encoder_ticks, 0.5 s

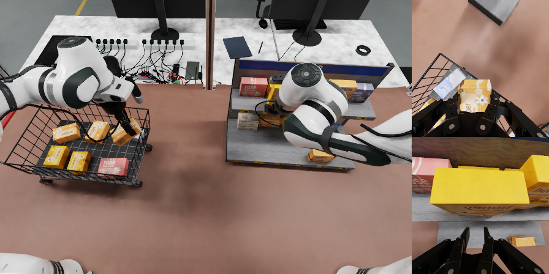R joints 32 2 -3 -120 -25 136 47, 571 -270 286, 39 -13 -91, -6 -99 12, 34. L joints -3 -6 -20 -120 -11 116 42, 478 295 305, -4 -15 -99, -86 -49 12, 58. Camera -6 10 1011, 54 1 -84, 2 -100 0
2413,2070,2009,687,1766,3594,2579,34,2017,1984,1822,677,1918,3369,2525,58

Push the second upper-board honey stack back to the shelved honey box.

2404,2116,2002,739,1745,3595,2576,35,2007,1974,1804,685,1879,3371,2695,17
